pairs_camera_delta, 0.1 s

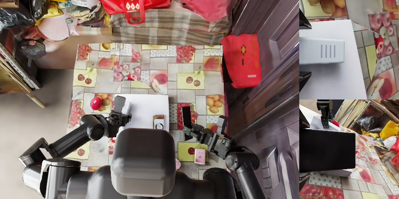R 190 135 1254, -73 -39 57, 63 -6 77, 75. L -143 75 1350, 13 -22 97, 97 24 -7, 71. Camera 1380, 0 -32 -95

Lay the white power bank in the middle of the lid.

R: position x=+0 y=+0 z=+0 grip=-41 | L: position x=+2 y=+0 z=+5 rotation rx=+0.0 ry=+0.2 rz=+0.0 grip=-3
